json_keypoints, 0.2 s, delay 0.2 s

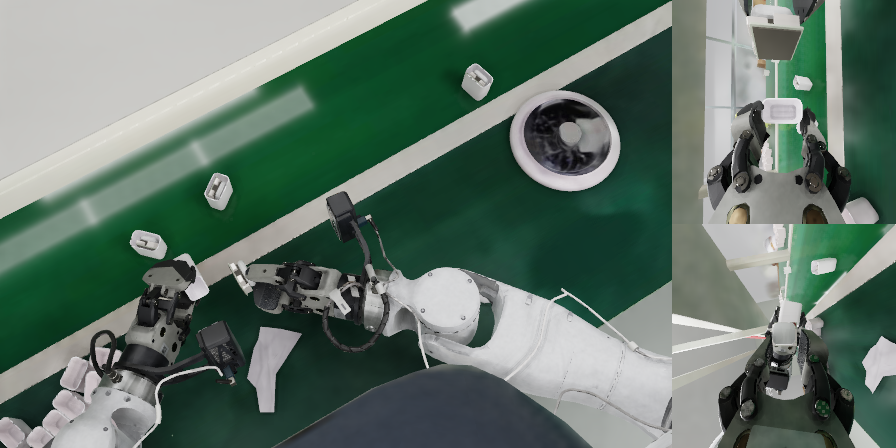R 416 -45 158, 69 70 -19, -22 -4 -98, 35. L 472 38 133, 65 -71 -28, -40 0 -92, 46. Camera 176 -19 1035, 27 -16 -95, -51 -86 0
{"right": {"points": [333.8, -128.9, 180.6, 422.3, -43.5, 185.1, 410.4, -45.9, 131.7]}, "left": {"points": [394.1, 122.7, 166.6, 458.8, 37.7, 102.8, 484.8, 37.7, 163.2]}}

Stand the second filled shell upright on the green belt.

{"right": {"points": [335.8, -116.4, 181.1, 423.4, -32.0, 178.1, 413.5, -32.7, 139.0]}, "left": {"points": [399.4, 118.4, 164.8, 471.9, 33.2, 114.5, 487.7, 33.3, 162.5]}}
